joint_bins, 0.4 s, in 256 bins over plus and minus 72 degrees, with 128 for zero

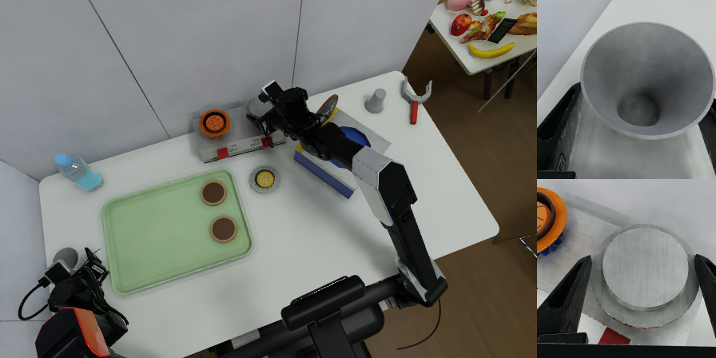R joints 23 133 -111 5 0 0, 566 -100 139, 82 32 -48, 37 -93 0, 78. L joints 25 112 -18 -72 -3 -1, 362 495 27, 82 37 -43, 41 -91 0, 79. Camera 91 58 903, 34 -13 -93, -35 -94 0

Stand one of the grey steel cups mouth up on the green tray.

128 128 128 128 128 128 215 128 128 128 128 128 128 206
